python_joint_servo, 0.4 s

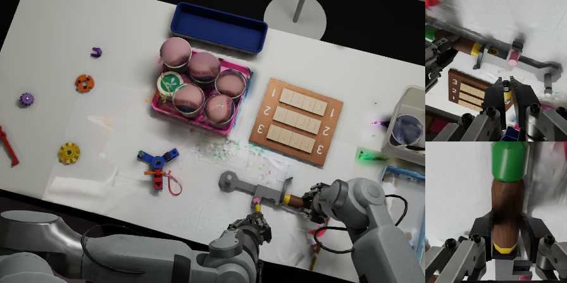R joints -58 61 -5 86 141 27 63, 333 -137 19, 2 26 -97, -100 5 -1, 28. L joints 47 -64 53 -109 96 15 74, 267 -31 124, 49 -13 -86, -25 92 -28, 8. Camera 142 42 1317, 22 6 -97, 26 -97 0
right.servo_j([-1.004, 1.070, -0.089, 1.503, 2.454, 0.464, 1.094])
right.gripper.move(0.028)
left.servo_j([0.825, -1.120, 0.923, -1.906, 1.674, 0.254, 1.283])
left.gripper.move(0.008)

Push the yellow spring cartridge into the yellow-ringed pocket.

right.gripper.move(0.000)
left.servo_j([0.736, -1.345, 1.089, -1.502, 1.741, 0.041, 1.270])
left.gripper.move(0.000)
